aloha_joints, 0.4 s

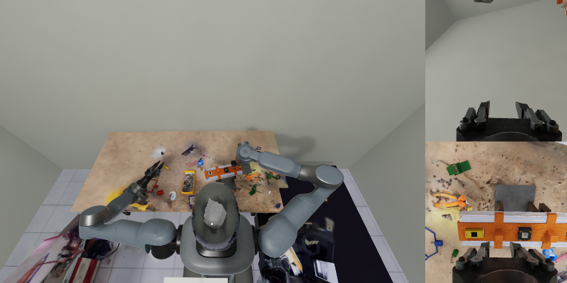R joints 47 41 -69 116 -15 34 -72, 463 -126 260, 33 7 -94, -22 98 0, 34. L joints 5 -12 74 -77 38 -26 -88, 469 361 291, 60 -66 44, 35 -28 -90, 45. Camera -122 -9 1254, 62 3 -78, 1 -100 -3
[0.090, -0.217, 1.288, -1.338, 0.661, -0.456, -1.528, 0.44, 0.820, 0.707, -1.212, 2.024, -0.263, 0.597, -1.263, 0.33]

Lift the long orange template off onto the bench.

[0.090, -0.217, 1.288, -1.338, 0.661, -0.456, -1.528, 0.45, 0.768, 0.718, -1.229, 2.005, -0.343, 0.597, -1.213, 0.32]
